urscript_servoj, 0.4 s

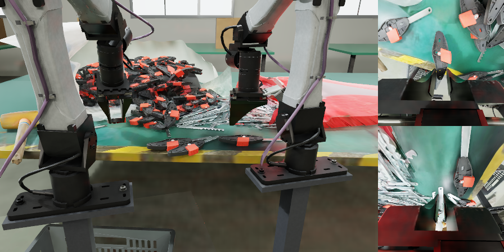R joints 4 89 52 -56 0 113, 248 -179 43, -4 0 -100, -94 33 4, 12. L joints -19 81 52 -40 -9 -22, 265 152 75, 38 3 -92, 7 -100 0, 29. Camera -462 124 316, 91 -22 -36, -23 -97 0
servoj([0.0737, 1.5474, 0.9134, -0.9757, -0.0025, 1.9796]) # right
rq_move(220) # right
servoj([-0.3294, 1.4077, 0.9027, -0.7055, -0.1516, -0.3766]) # left
rq_move(170) # left

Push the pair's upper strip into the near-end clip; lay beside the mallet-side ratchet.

servoj([0.0786, 1.6598, 1.1413, -1.0572, -0.0543, 1.6579]) # right
rq_move(255) # right
servoj([-0.3365, 1.2590, 0.8526, -0.6877, 0.0067, -0.0820]) # left
rq_move(255) # left
